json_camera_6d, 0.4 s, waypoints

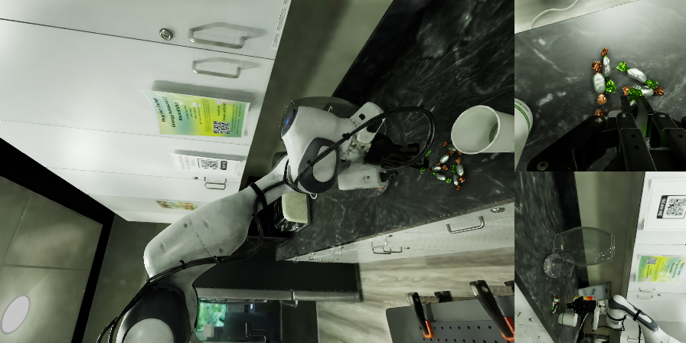R 390 -18 592, 94 25 21, -24 11 96, 14. Camera 552, -99 -9 -13
{"arm": {"position": [0.390, -0.018, 0.592], "rotation": [-0.222, 0.960, -0.170, -0.243, 0.114, 0.963], "gripper": 0.014}}

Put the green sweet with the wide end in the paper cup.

{"arm": {"position": [0.328, -0.060, 0.467], "rotation": [-0.603, 0.789, 0.120, -0.159, -0.266, 0.951], "gripper": 0.000}}
